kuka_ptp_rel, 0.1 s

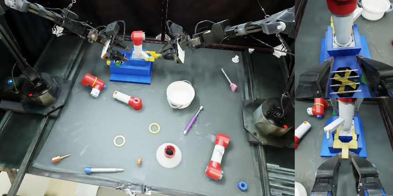R joints -42 17 26 98 38 -126, 226 -6 109, -5 87 -49, 100 7 2, 13. L joints 55 2 48 90 -41 -51, 222 145 94, 2 -82 -58, -100 -3 0, 48. Camera -426 -59 777, 53 9 -84, 15 -99 -2

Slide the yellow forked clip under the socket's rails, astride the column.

R: GRIP(0.0)
L: PTP_REL {A1 -0.23, A2 0.09, A3 -0.24, A4 0.00, A5 0.15, A6 -0.18}
L: GRIP(47.9)
